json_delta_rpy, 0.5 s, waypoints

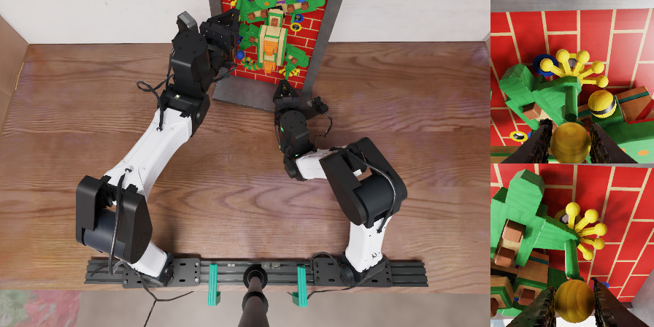R 487 -82 146, 100 4 -8, -7 -9 -99, 23. L 519 49 358, 91 -41 -1, -1 -3 100, 23. Camera 0 21 873, 34 1 -94, 0 -100 -1

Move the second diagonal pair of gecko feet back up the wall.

{"right": {"position": {"x": -1.5, "y": -5.4, "z": 36.8}, "rotation": {"roll": 0.1, "pitch": -0.1, "yaw": 0.1}, "grip": 0.13}, "left": {"position": {"x": 5.1, "y": 14.5, "z": 54.1}, "rotation": {"roll": -0.1, "pitch": -0.4, "yaw": 0.3}, "grip": 0.13}}
